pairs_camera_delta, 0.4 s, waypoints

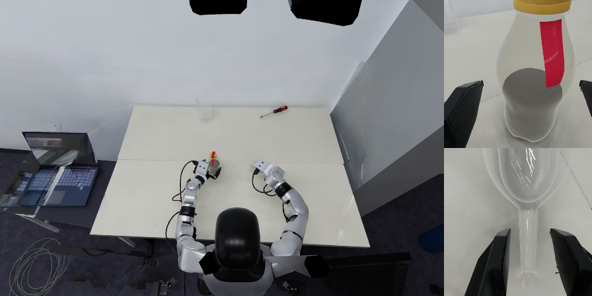R 230 129 1117, 2 15 99, 63 -77 10, 32. L -46 82 1115, 49 -55 68, 87 39 -31, 82. Camera 1043, -2 -57 -82

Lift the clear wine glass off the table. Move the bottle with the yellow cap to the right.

R: position x=+4 y=+6 z=+15 rotation rx=+0.0 ry=+0.2 rz=-0.2 grip=-32 | L: position x=+10 y=-6 z=+21 rotation rx=-0.4 ry=-0.2 rz=+0.2 grip=-40
